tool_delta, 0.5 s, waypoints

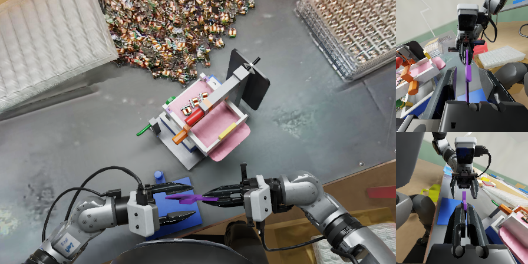R 19 610 53, -99 10 -9, -11 -34 93, 4. L -17 606 48, 97 17 16, 10 34 -94, 40. Camera 718, 0 96 28, 100 0 0

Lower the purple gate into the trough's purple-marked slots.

R500500500500500500496 L499500499500499500460
